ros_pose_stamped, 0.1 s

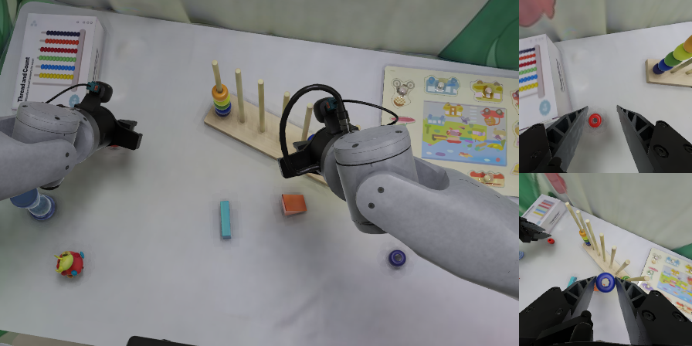R 385 -71 241, 43 23 -87, 46 -89 -1, 28. L 426 253 76, 49 -11 -86, -20 -98 0, 43. Camera 81 -39 1092, 28 4 -96, 16 -99 0
right_pose: {position: {x: 0.3848, y: -0.0714, z: 0.2414}, orientation: {x: -0.940, y: -0.228, z: -0.246, w: 0.063}}
right_gripper: {position: 0.0277}
left_pose: {position: {x: 0.4262, y: 0.2534, z: 0.0756}, orientation: {x: 0.960, y: -0.099, z: 0.259, w: 0.028}}
left_gripper: {position: 0.0429}

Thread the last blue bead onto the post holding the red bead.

right_pose: {position: {x: 0.4000, y: -0.0909, z: 0.2519}, orientation: {x: -0.943, y: -0.211, z: -0.252, w: 0.057}}
right_gripper: {position: 0.0000}
left_pose: {position: {x: 0.4216, y: 0.2613, z: 0.0634}, orientation: {x: 0.962, y: -0.082, z: 0.259, w: 0.024}}
left_gripper: {position: 0.0436}
